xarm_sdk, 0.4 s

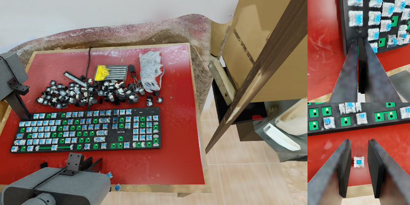R 493 21 39, 23 45 -86, 89 -46 -1, 19. L 309 259 31, -15 -40 -90, -32 -84 43, 0. Camera 640 -128 505, 11 48 -87, 93 -36 -8
right.set_servo_cartesian([492.7, 21.0, 39.3, -179.5, -30.4, 62.1])
right.set_gripper_position(188)
left.set_servo_cartesian([309.4, 258.7, 31.1, 154.7, -0.1, -20.9])
left.set_gripper_position(0)

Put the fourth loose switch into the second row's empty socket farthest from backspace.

right.set_servo_cartesian([492.3, 20.1, 35.5, -179.6, -30.4, 61.8])
right.set_gripper_position(139)
left.set_servo_cartesian([309.2, 258.9, 31.1, 154.7, -0.1, -20.9])
